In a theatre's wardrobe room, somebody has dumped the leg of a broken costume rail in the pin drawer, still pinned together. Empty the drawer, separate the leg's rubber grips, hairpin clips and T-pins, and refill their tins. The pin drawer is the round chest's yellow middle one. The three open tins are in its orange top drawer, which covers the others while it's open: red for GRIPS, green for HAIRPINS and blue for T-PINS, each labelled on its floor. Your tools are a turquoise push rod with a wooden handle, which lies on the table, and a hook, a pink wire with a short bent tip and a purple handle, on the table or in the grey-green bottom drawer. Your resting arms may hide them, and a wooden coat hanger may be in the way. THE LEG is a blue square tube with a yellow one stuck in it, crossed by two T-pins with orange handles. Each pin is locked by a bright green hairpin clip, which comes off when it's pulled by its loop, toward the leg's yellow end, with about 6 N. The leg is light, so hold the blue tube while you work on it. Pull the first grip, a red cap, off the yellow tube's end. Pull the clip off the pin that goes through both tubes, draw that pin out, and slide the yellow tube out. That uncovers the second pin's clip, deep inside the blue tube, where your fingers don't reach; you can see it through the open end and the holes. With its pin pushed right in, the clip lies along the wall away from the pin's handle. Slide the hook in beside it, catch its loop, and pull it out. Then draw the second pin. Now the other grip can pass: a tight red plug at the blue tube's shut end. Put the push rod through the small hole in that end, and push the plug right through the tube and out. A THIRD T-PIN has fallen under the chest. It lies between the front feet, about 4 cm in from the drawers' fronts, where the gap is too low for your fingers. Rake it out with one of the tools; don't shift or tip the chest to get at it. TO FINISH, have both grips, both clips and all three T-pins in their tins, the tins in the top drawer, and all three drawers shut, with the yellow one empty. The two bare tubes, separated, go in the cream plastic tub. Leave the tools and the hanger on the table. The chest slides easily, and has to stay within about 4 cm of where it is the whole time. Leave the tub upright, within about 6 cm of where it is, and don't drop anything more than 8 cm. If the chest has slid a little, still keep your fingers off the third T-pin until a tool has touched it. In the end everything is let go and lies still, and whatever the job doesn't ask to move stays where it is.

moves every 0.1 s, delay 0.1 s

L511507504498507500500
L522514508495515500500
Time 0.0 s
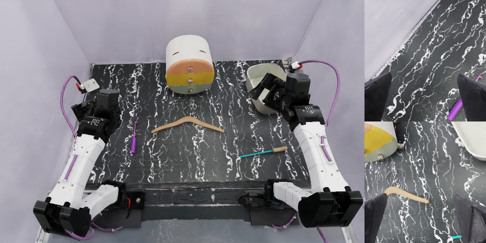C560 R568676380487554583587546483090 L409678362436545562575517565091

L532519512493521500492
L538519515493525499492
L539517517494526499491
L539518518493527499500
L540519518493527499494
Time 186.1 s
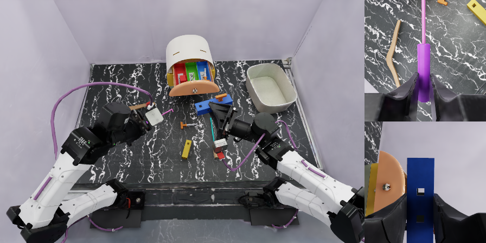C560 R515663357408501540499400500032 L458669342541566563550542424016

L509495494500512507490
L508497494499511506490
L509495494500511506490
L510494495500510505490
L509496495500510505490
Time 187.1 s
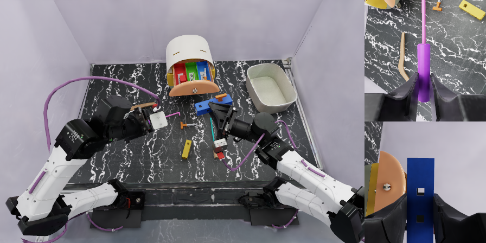C560 R515663357408501540499400500032 L461661340547567557531548418016

L505505498499504503490
L505505499499503502490
L505504499499503502490
L505504499499503502490
L505504500499503501490
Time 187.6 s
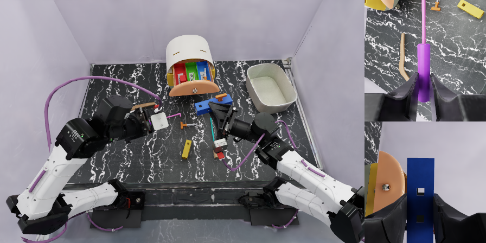C560 R515663357408501540499400500032 L462661339547568556529548417016

L503502500
hold
hold
hold
hold
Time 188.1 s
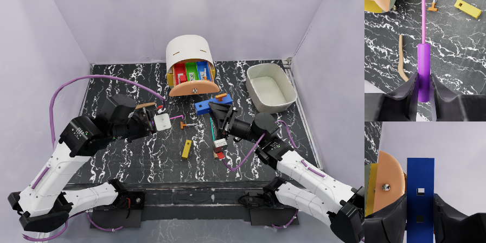C560 R515663357408501540499400500032 L463662339547570553526547416016

hold
L506498504501499500490
L511496508502499499490
L510496509
L511492512503497498490
L511491513503497498490
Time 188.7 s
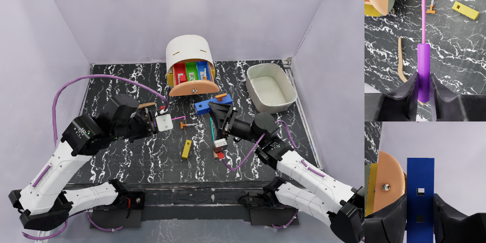C560 R515663357408501540499400500032 L465663340548570552524547415016

L512490513503497498490
L509489510503496497490
L507489509503496497490
L507490509503496497490
L508491510503496498490
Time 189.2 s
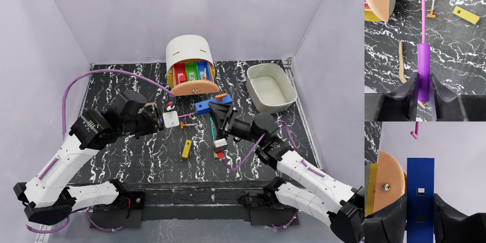C560 R515663357408501540499400500032 L469662342548571551522546414016

L509491510503496498490
L507491509503496498490
L504491508503496497490
L501492506502495497490
L500492505502495497490
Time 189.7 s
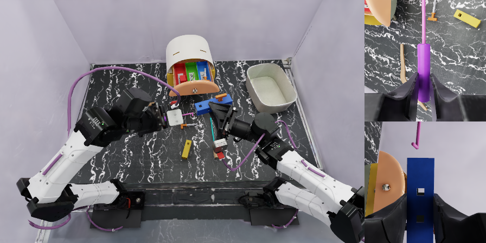C560 R515663357408501540499400500032 L472662344548571551522547414016

L500492505502495498490
L500492505502496498490
L500494505502496498490
L500497503
L500499502
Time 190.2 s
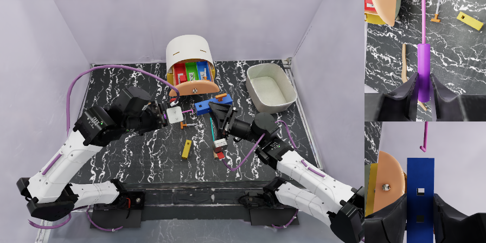C560 R515663357408501540499400500032 L472660345548569554525548416016

hold
hold
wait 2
L503501501
L506501502
L507501502
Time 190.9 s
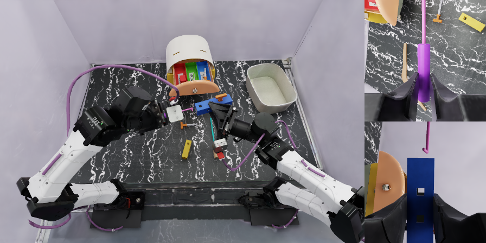C560 R515663357408501540499400500032 L472660345548569555527548416016

L508500502
L508499502
L507498502
L507498503
L508498503
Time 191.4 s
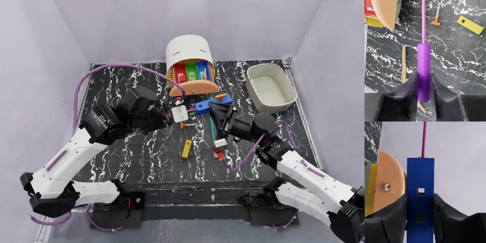C560 R515663357408501540499400500032 L475661346548570554526548416016

L507498503
L508498503
L507498504
L506497504
L507497504
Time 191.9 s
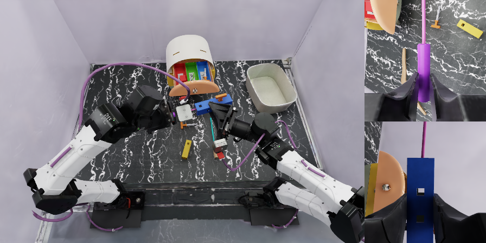C560 R515663357408501540499400500032 L478661346547570554526548416016

L507497504
L507498503
L507498503
L507498503
L507497504
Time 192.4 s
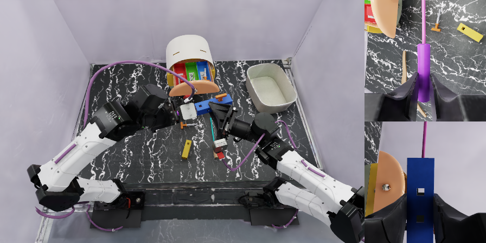C560 R515663357408501540499400500032 L481661348547570554526548416016

L507498504
L507498504
L507498503
L507497504
L508497504
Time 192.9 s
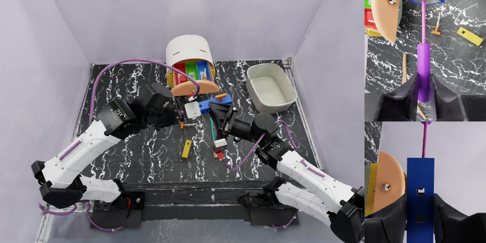C560 R515663357408501540499400500032 L484661349547570554526548416016

L507498504
L507498503
L507498504
L506497503
L507498504
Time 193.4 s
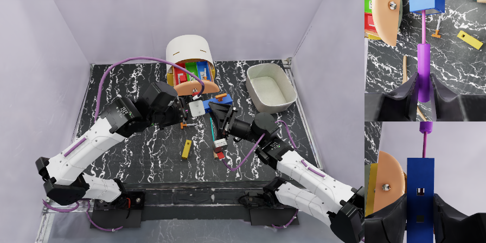C560 R515663357408501540499400500032 L487661350547570554526548416016

L507498503
L507499503
L504498503
L502498502
L500497501
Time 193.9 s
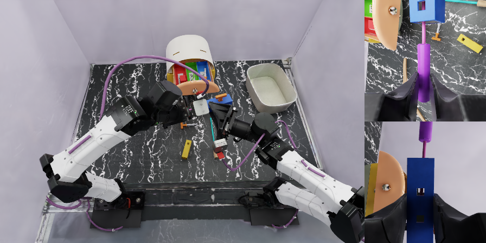C560 R515663357408501540499400500032 L489661351547570554526548416016

L500497501
L500498501
hold
hold
hold
hold
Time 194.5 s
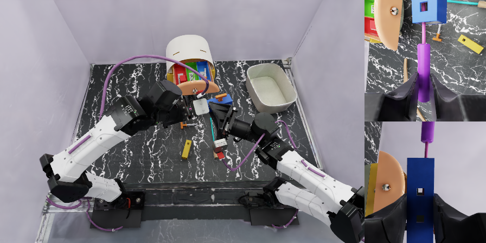C560 R515663357408501540499400500032 L489661351548569555526548416016

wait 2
L499503500499501502490
L499506500498501503490
L498507500498501503490
L497510500497501504490
L497511500497501505490
L497511499497501505490
